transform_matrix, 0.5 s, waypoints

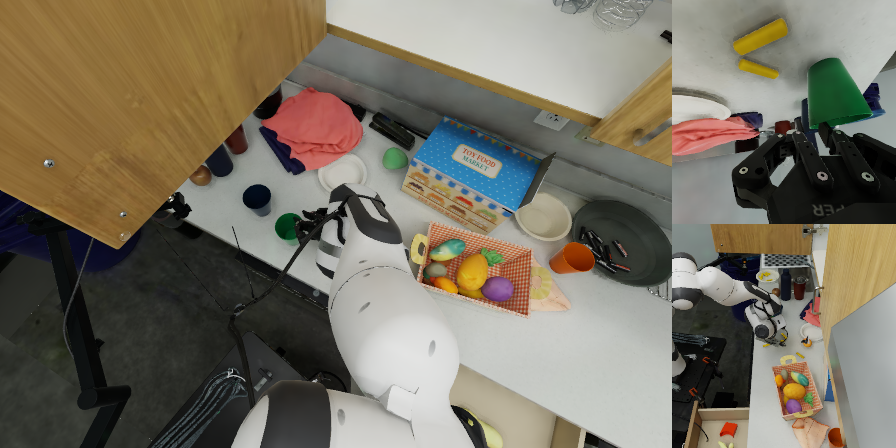R 503 353 277, 4 82 -57, -97 16 16, 28. Camera 279 62 1053, 31 24 -92, 61 -79 0
matrix: -0.223 -0.974 0.038 0.503 -0.547 0.157 0.822 0.353 -0.807 0.162 -0.568 0.277; gripper: 0.028

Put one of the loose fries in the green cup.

matrix: -0.326 -0.942 0.081 0.493 -0.614 0.276 0.739 0.311 -0.719 0.191 -0.668 0.333; gripper: 0.034
